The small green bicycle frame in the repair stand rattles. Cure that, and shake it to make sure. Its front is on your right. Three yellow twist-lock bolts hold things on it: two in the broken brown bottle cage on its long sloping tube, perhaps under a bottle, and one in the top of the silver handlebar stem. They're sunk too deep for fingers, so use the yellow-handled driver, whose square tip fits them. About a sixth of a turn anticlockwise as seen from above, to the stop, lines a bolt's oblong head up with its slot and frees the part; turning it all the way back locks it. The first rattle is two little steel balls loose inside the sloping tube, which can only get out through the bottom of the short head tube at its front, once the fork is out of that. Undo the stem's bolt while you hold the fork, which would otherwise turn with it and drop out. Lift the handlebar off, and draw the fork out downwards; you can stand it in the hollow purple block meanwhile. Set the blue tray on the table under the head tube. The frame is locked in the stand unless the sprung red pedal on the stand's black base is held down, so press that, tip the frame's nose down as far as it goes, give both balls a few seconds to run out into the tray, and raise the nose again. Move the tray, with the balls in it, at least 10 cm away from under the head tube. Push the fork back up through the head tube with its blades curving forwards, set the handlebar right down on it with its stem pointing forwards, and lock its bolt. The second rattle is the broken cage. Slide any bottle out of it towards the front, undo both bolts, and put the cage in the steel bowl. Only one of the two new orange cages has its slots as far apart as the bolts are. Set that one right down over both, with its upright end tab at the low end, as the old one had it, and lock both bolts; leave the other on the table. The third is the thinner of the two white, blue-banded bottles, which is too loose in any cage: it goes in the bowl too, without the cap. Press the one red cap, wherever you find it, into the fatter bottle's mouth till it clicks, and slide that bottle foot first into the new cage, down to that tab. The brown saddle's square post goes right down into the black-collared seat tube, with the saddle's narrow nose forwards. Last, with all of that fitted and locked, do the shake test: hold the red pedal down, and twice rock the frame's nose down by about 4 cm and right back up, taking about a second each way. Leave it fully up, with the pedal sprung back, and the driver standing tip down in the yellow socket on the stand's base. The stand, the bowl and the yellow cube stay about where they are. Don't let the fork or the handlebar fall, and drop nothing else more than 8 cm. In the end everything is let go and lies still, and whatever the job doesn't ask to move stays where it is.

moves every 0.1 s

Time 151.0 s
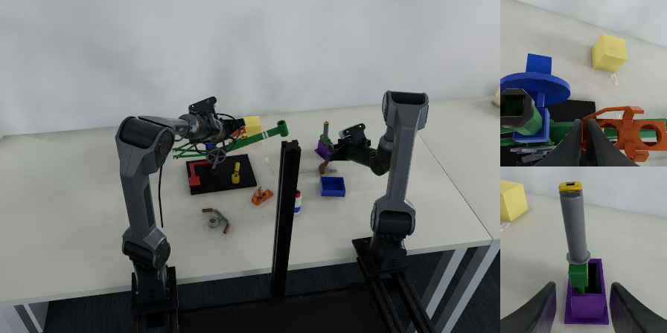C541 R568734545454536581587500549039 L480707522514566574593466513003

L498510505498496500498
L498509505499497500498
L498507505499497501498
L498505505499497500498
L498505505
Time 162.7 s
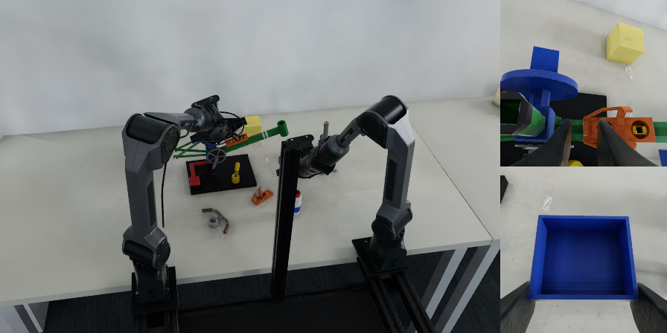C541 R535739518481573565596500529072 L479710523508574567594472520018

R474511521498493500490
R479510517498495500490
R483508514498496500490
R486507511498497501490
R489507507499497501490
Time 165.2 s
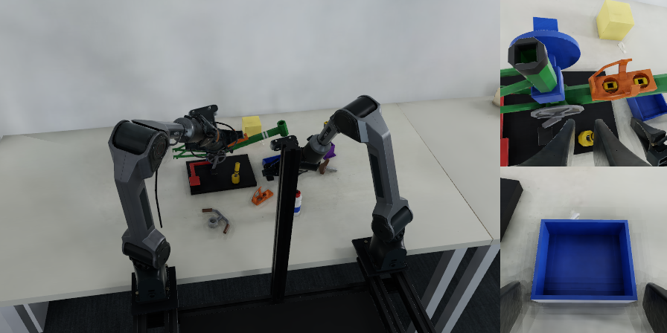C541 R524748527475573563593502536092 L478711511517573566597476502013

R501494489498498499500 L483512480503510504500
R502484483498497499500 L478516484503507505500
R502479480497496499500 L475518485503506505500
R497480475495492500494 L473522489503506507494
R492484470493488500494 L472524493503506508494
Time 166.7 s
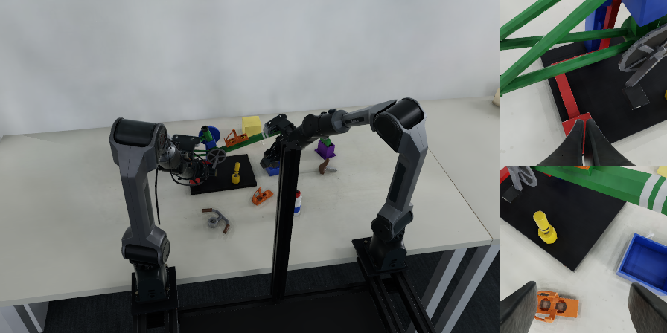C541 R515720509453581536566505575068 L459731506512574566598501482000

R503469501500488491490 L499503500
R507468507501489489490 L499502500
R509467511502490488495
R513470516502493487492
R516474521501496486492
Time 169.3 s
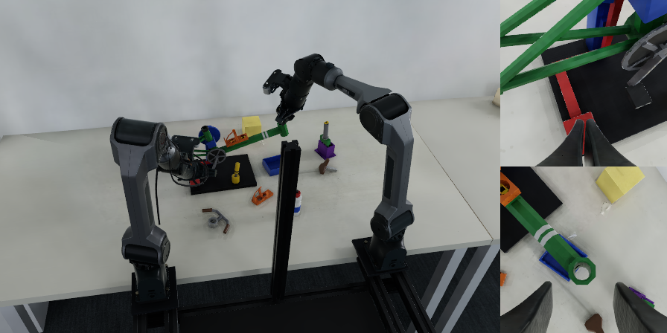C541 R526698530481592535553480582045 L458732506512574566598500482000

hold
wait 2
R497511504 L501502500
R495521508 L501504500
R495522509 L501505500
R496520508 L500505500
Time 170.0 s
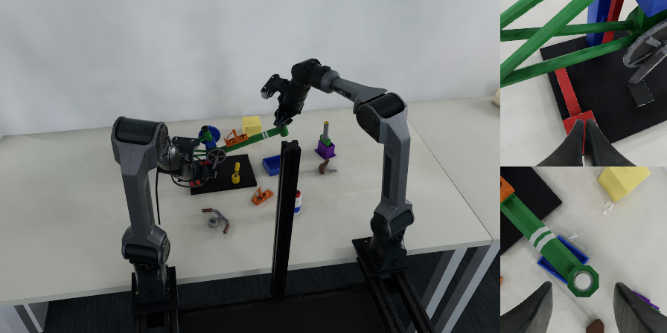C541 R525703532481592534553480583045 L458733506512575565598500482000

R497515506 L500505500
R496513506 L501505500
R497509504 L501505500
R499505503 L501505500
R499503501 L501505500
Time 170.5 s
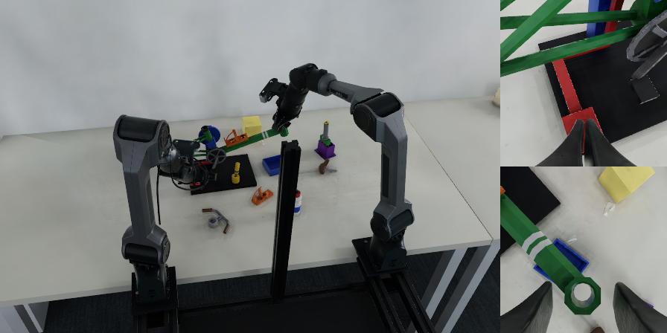C541 R524707534481592534553480583045 L458735505512575565598500483000

R500502501 L501505500
L500505500
L500505500
R500501500500500500460 L500503500
R499500500500500500460
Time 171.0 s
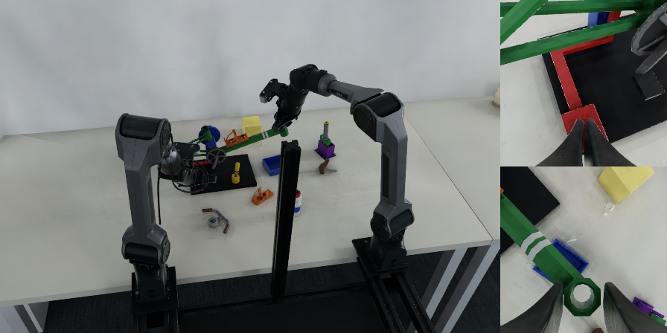C541 R524707534481592534553480583028 L458737505511575565599500483000

R500500500500500500471
R500500500500500500475
R500500500500500500475
R500500500500500500475
R499497500500500499490 L500504500
R498494499501499497490 L500507500
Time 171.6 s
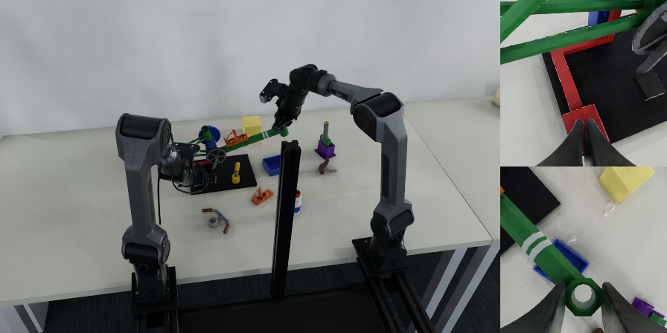C541 R524707534481592534553480583026 L458738505511574566598500483000

R497492499501499496490 L501508501
R498493499501499497490 L501508501
R498494500 L501510499
R499495500 L501512498
R499495500 L500512496
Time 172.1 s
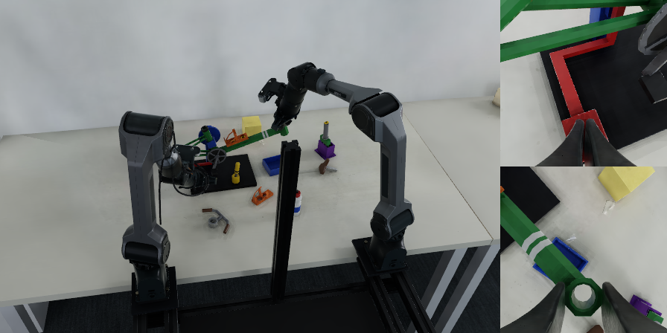C541 R524706534483593534552479583026 L458740507512573568599500483000

R498496500 L500509496
R498496500 L500508495
R499496500 L500507495
R499497500 L500507494497500500500
R499498500 L500507494497500500500
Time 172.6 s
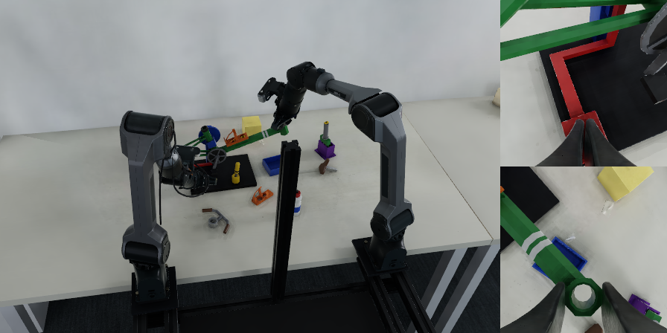C541 R524706534484593534552479583026 L458740507512572568599500483000

R499498500 L500507495
L500506495
L500505495
L500505495
L500505495
L500504496
L500503497
L500502498
L500502498
L500502498
L501502499
hold
hold
L500502499
L500502499
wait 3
R501506501499500504490 L500502499
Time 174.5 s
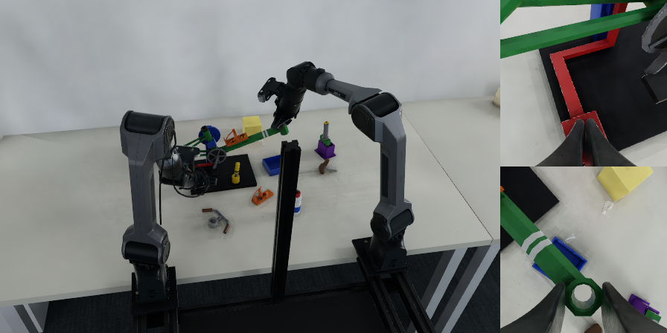C541 R524706534484593534552478583026 L458741507512572568599500483000

R503513501499501507490 L500501499
R503520501498500510490 L500501499
R503525502496501512490 L500502499
R503528501495502512490 L500502499
R502528501495502512490 L500501499
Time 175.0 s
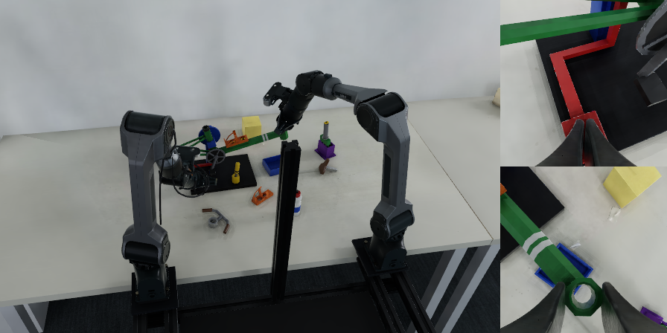C541 R524711534473590534553485584026 L458741507512572568599500483000

R501529501495502512490
R501529501495502512490 L500502499
R500529500495502513490 L500502498
R499529500495502513490 L500501499
R498529500495501512490
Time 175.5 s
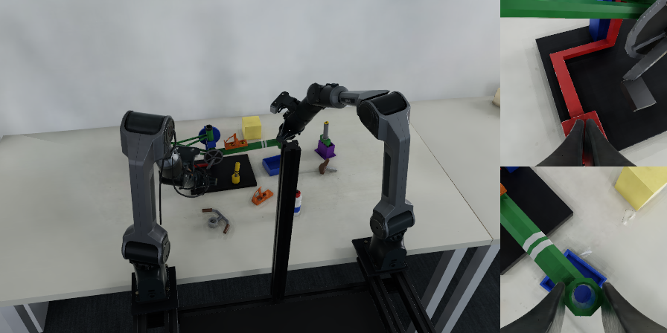C541 R524720534459586531554496584026 L458741507512572568599500483000

R497528499495501512490
R497527499495501511490 L500501499
R497524498495501510490 L500502498
R497521498495502508490 L500502499
R498516498496502505490
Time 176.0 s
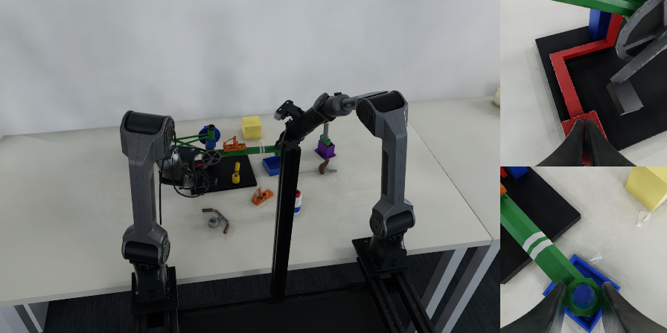C541 R523727534448581528554505584026 L458741507512572568599500483000

R499514497496502504490
R499515497496502505490
R498517496496501505490 L500501499
R498517496496501505490 L500502498
R498516495496501504490 L500502499
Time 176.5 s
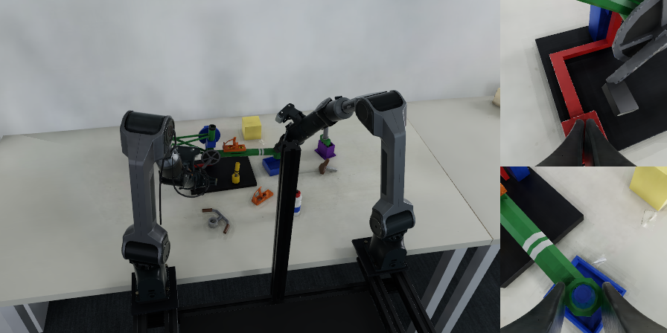C541 R523729534444578528554508584026 L458741507512572568599500483000

R499514495496501503490
R499512496496501502490
R499511496496501501490
R500510496496501501490
R500510496496501501490
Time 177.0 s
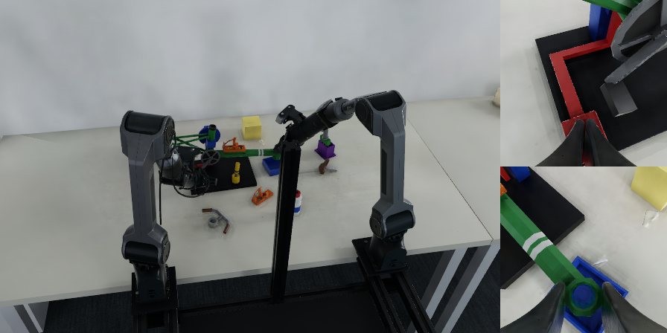C541 R522730534443577528553509584026 L458741507512572568599500483000

R500510496496501501490
R500509496496501501490 L500501499
R500508496497501501490 L500501499
R500506497497501500490 L500502499
R501505497 L500502498
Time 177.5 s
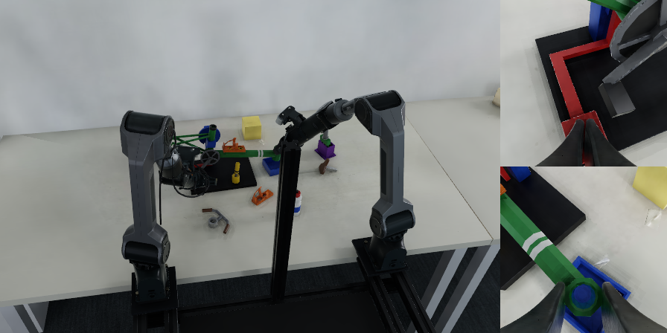C541 R522731534442577527553511584026 L458741507512572568599500483000

R501504497 L500502498
R501504498
R501504498
R501503498
R501503498
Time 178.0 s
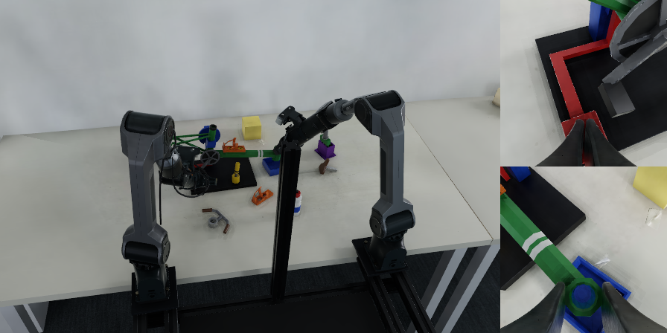C541 R522731534442577527554511584026 L458741507512572568599500483000

R501503498
R501502498
R501502498
R501502498
R501502499
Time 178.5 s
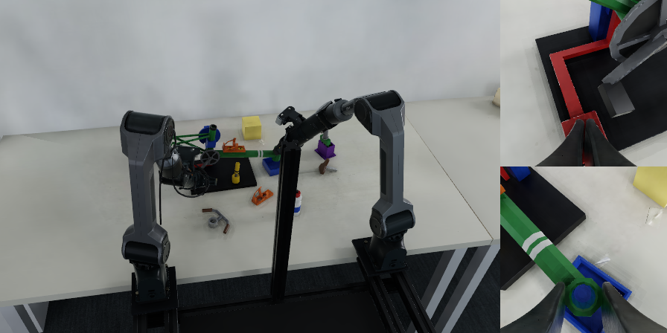C541 R522732533443577527554511584026 L458741507512572568599500483000

hold
hold
hold
hold
hold
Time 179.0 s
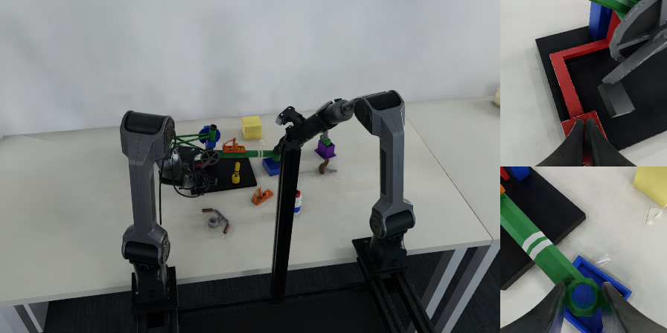C541 R522732533443577527554511584026 L458741507512572568599500483000

hold
hold
hold
hold
hold
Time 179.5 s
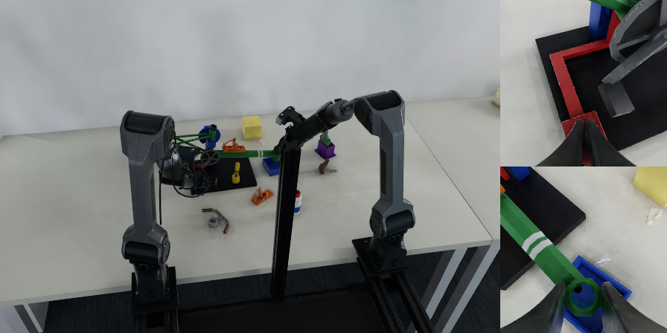C541 R522732533443577527554511584026 L458741507512572568599500483000

hold
hold
hold
hold
hold
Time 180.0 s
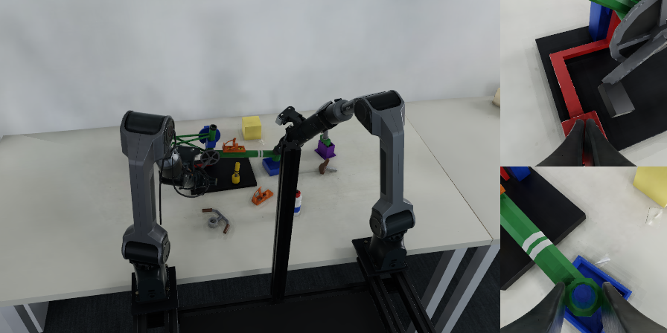C541 R522732533443577527554511584026 L458741507512572568599500483000

hold
hold
hold
hold
hold
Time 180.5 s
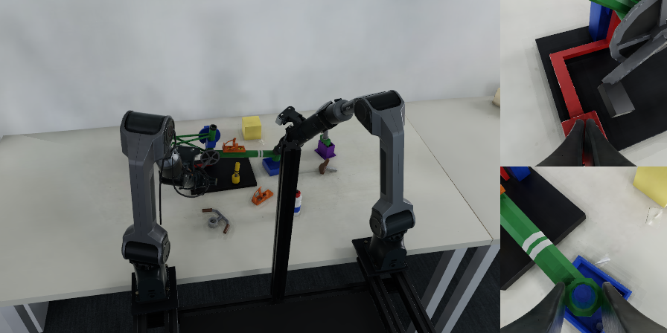C541 R522732533443577527554511584026 L458741507512572568599500483000

hold
hold
hold
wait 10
R501492502501500497490
R502484503502500494490
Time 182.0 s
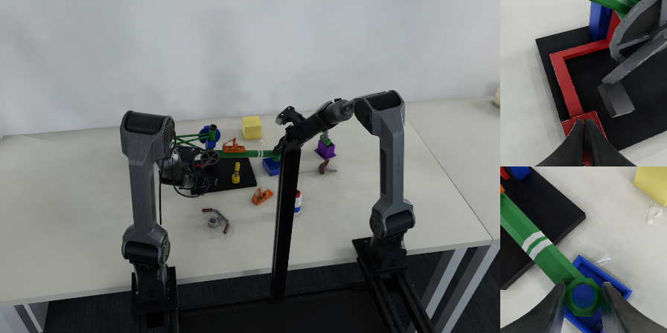C541 R522732533444578526555511583026 L458741507512572568599500483000

R503478503503501491490
R504472505505500489490
R504465507507498489490
R503459508509496488490
R501456508510495488490
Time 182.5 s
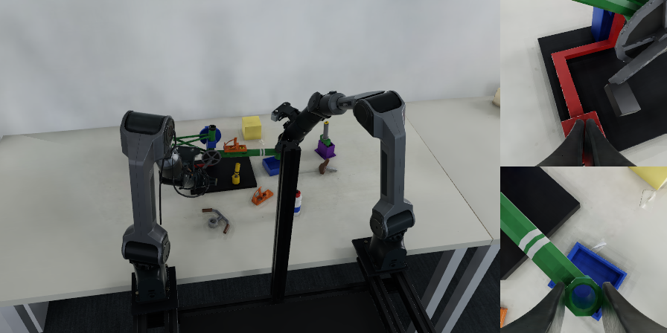C541 R524727532458587525559506580026 L458741507512572568599500483000

R501454508510494487490
R500454508511494487490
R499453507511494487490
R497452507511493488490
R496451507511493488490
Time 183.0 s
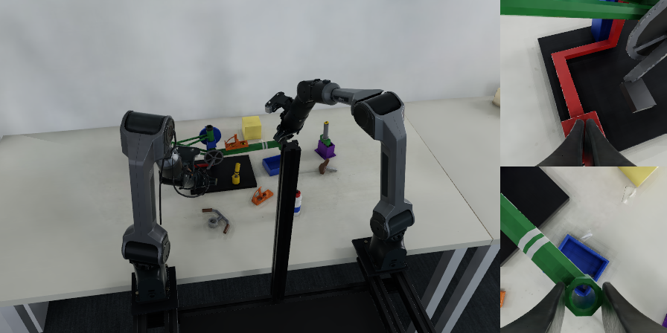C541 R525718532475593527560493580026 L458741507512572568599500483000

R494451507511493489490
R492451507511492489490
R492459507510492493490
R493466507509492497490
R493472507509492500490
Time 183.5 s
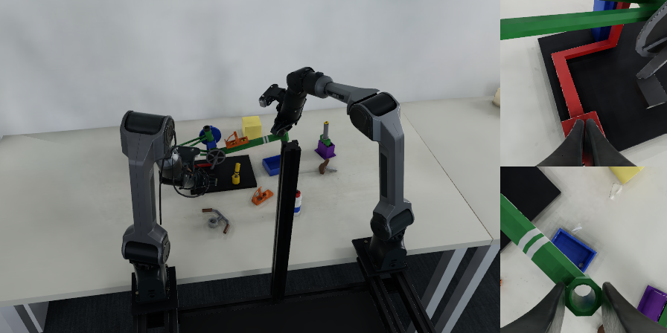C541 R525712532486595529558484580026 L458741507512572568599500483000

R493473507508491501490
R493474507508492501490
R493474507509491501490
R493475507508492501490
R493478506507492501490
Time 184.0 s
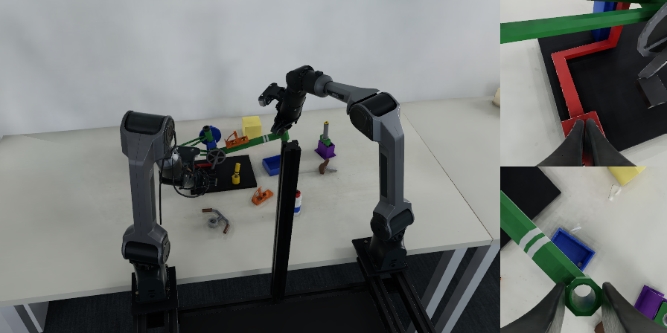C541 R525710532487595529556482581026 L458741507512572568599500483000

R494481506507494502490
R495486506505496502490
R495490505504498503490
R496493505503499502490
R497495504503499502490
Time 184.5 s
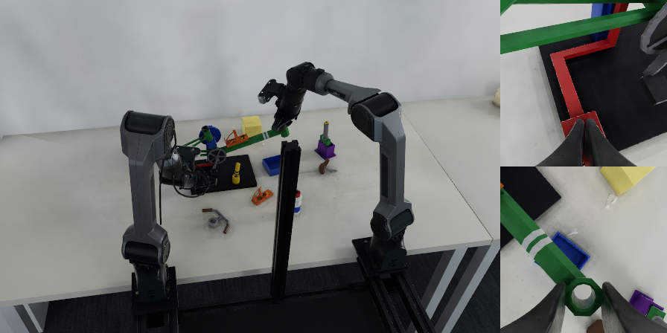C541 R524707533485594532552480583026 L458741507512572568599500483000

R497496503
R498497502
R498499501
hold
hold
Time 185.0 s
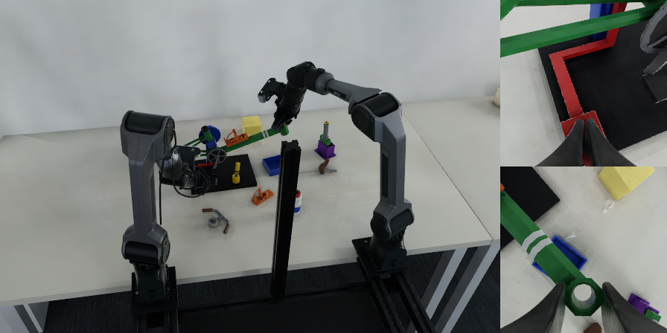C541 R524706534484593534551479583026 L458741507512572568599500483000

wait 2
L500490500
L499480499
L499471499
L500463502
L501467508505500499500
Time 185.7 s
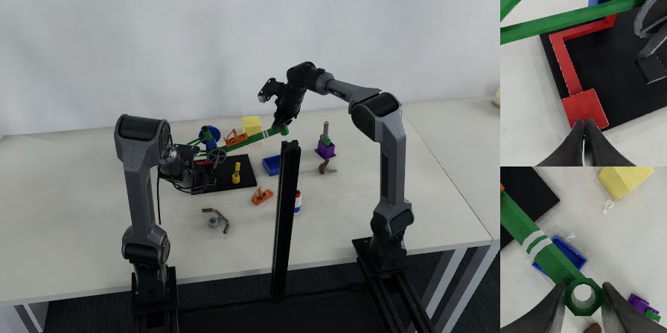C541 R524706534484593534551478583026 L458739501511579560598500482000

L501473513507500499500
R500500500500501500519 L503471520511500498500
R500500500500501500519 L503470523513499498500
R501501499499501500515 L503469524513499497500
R509514492493501496500 L503469524513499497500
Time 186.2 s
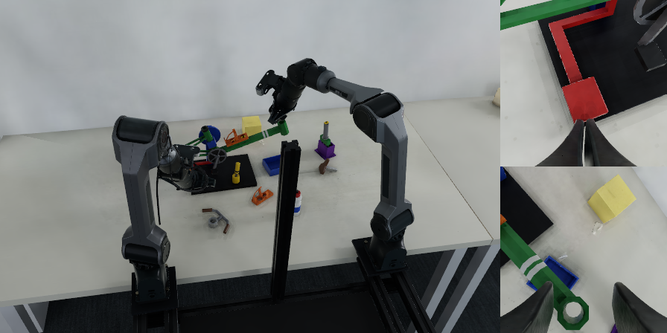C541 R520700537478589541552475582043 L458737501510580559598500482000

R512520489491501494500 L503474521512499497500
R511518490492501494500 L502483515508500498500
R509516492493501495500 L500491508504500499500
R508498488496501498500 L500496503
R507479485
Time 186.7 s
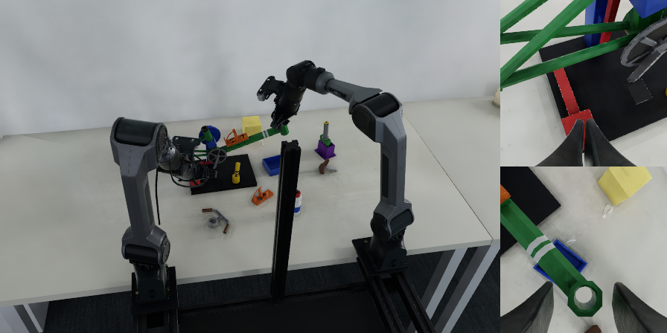C541 R523704533483592534551478583043 L459732505512575565598500482000

R505477488
R496484479501500507508
R487494470502499513508
R482499467503498515500
R479507469503500517509
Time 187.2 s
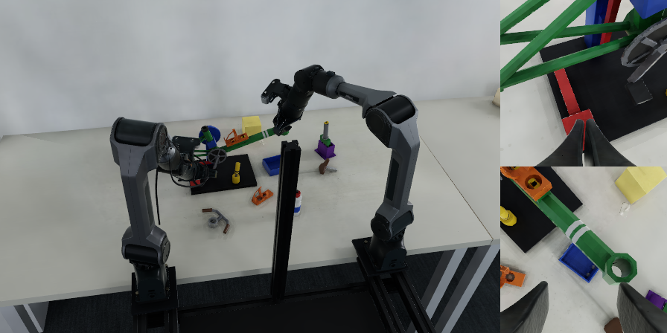C541 R522702522474591534553484583053 L459732505512575565598500482000

R480513472502502518508
R481518473502503518500
R483523478501506517509
R485527483501509517509
R487526488501510516505
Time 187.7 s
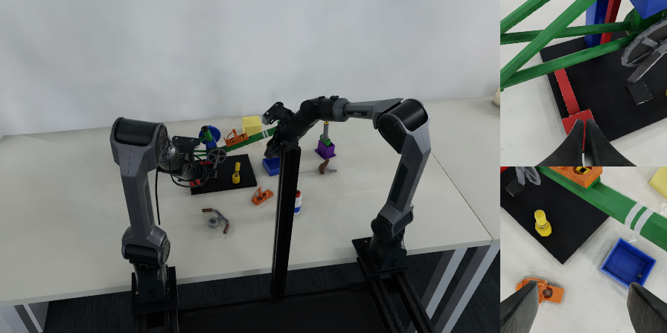C541 R517715510459584535561497579067 L459732505512575565598500482000

R492529494502512514509
R496530500503515513509
R498526504503514510500
R502528510504516508507
R506530515505518507507
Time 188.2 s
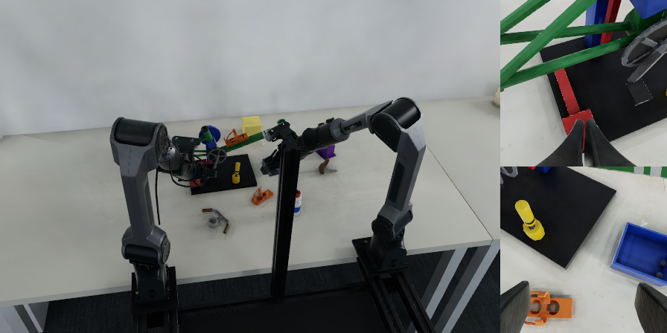C541 R517728510456578545575505565080 L459732505512575565598500482000

R505522514505514505500
R509518518507514503507
R510515519508513502507
R511515519508512502500
R507509514506508501500
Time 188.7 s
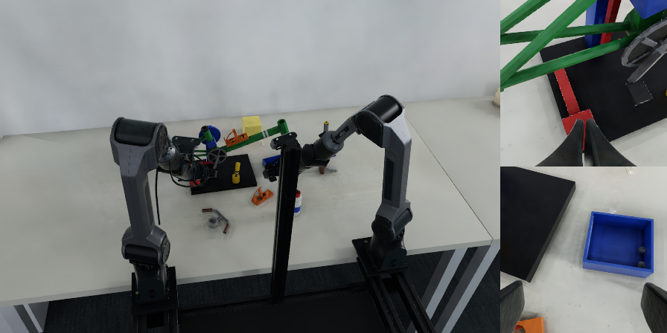C541 R522738516464573558587504549088 L459732505512575565598500482000

R506505512505507502506
R506503512505507501506
R506503512505507501500
R506502511505506501500
R505502509505505501500
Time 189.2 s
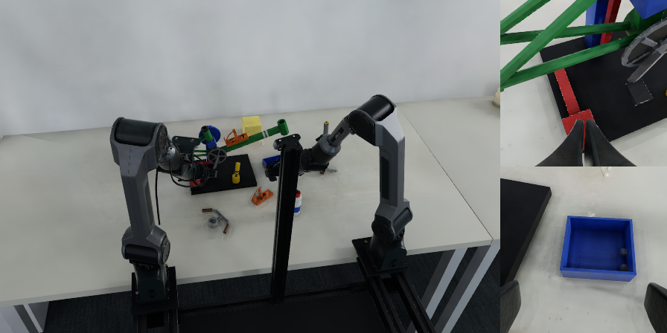C541 R525740520469570564591503542094 L459732505512575565598500482000

R505502508504504500500
R505502508504504500500
R504501508504504500500
R503500507504503500500
R501499505503502500500
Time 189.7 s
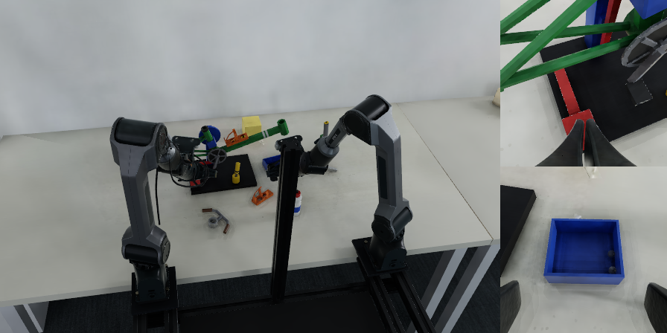C541 R527741522472568568593501537094 L459732505512575565598500482000

R500498503
R499497502
R499497502
R499497502
R499498502
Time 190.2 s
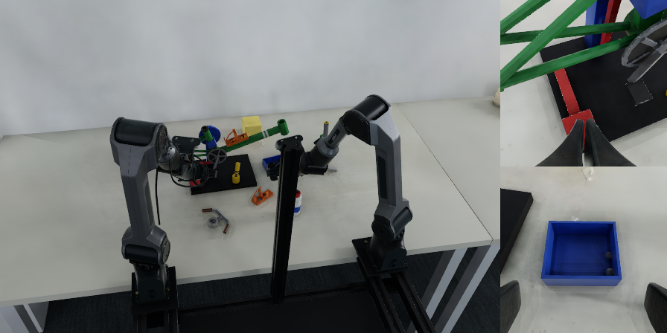C541 R527741523473568569593501536094 L459732505512575565598500482000

R499499501
hold
hold
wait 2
R497506506
R494513512
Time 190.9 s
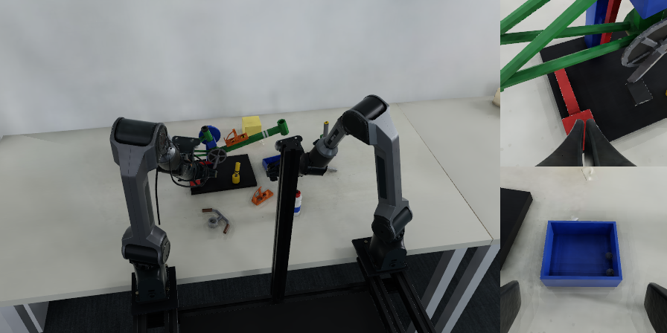C541 R526743523473568569593500536094 L459732505512575565598500482000

R492514515
R492510516
R494507516
R495506515
R497503511
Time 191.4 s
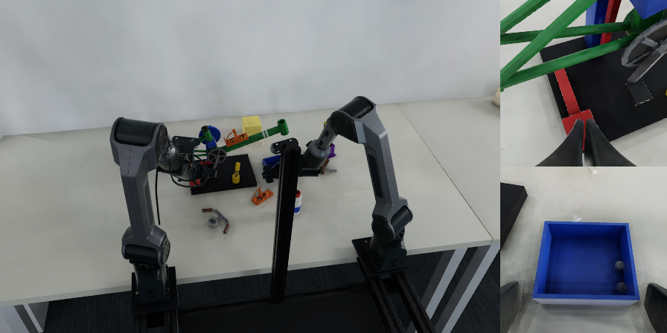C541 R524748528473568568593500537094 L459732505512575565598500482000

R498500508
R499498505
R499497505
R500497504501500502460
R500497504501500501460
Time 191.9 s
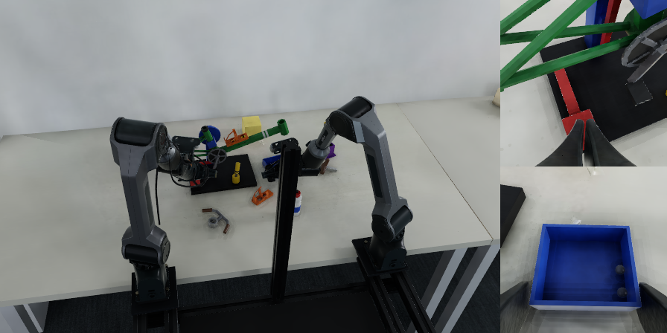C541 R524748529473568568593500537075 L459732505512575565598500482000

R500498503501500501460
R500498502500500500460
R499498502500500501460
R499499501500500500460
R503488496500503500490
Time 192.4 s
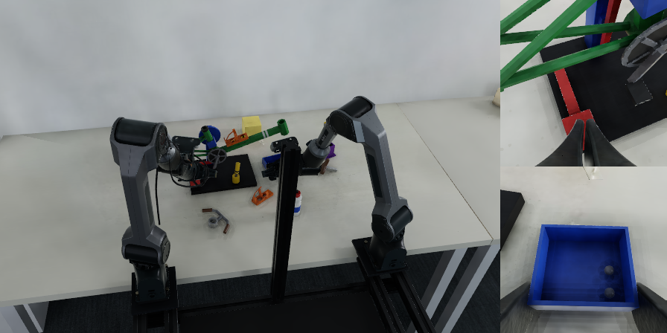C541 R524748530473567569593501536071 L459732505512575565598500482000

R506477491500506500490
R515475482499509500490
R524480472498510500490
R529487468498510499490
R531489467499509499490
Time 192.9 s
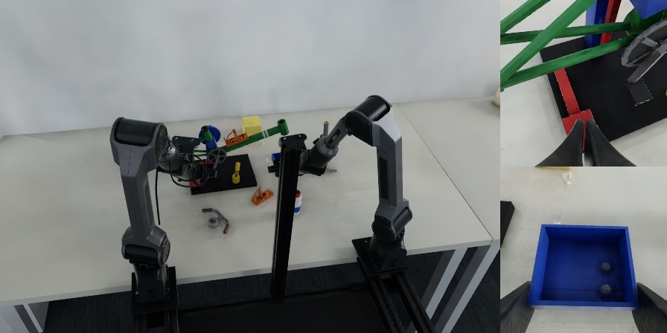C541 R531739522481567572597502524071 L459732505512575565598500482000

R531488469500509499490
R531488470500508500490
R532490469500508500490
R533492468500508499490
R533493469500508499490
